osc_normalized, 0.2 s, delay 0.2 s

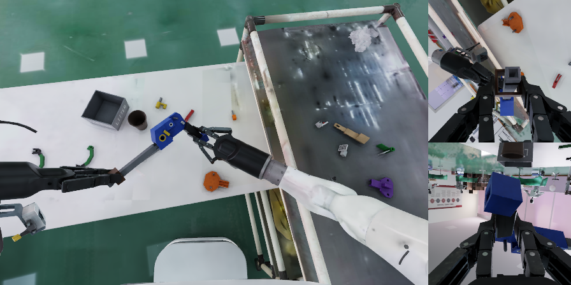R 376 29 201, 52 82 -25, -85 52 -7, 23. L 228 220 274, 14 -80 -58, 42 58 -70, 31. Camera 138 0 809, 32 -6 -95, -2 -100 5

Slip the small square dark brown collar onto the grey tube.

[0.000, 0.000, 0.000, 0.000, 0.000, 0.000, 1.00, 0.026, -0.019, -0.005, 0.000, 0.000, 0.000, 1.00]
